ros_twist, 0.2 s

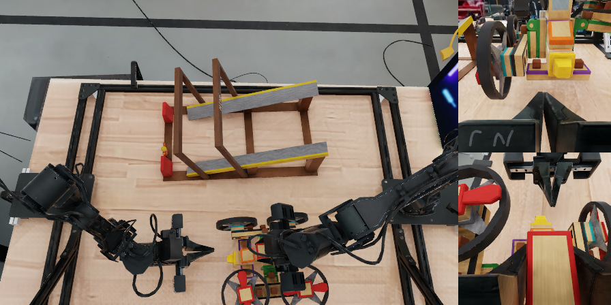R -159 -52 166, -7 69 -72, 100 10 0, 31. L -146 71 86, 11 -97 -20, -99 -11 -1, 0. Camera -289 24 1029, 40 0 -92, 2 -100 1

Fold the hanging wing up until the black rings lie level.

right_twist: {linear: {x: 0.000, y: 0.000, z: 0.000}, angular: {x: 0.00, y: 0.00, z: 0.00}}
right_gripper: {position: 0.012}
left_twist: {linear: {x: 0.000, y: 0.000, z: 0.000}, angular: {x: 0.01, y: 0.03, z: 0.00}}
left_gripper: {position: 0.000}
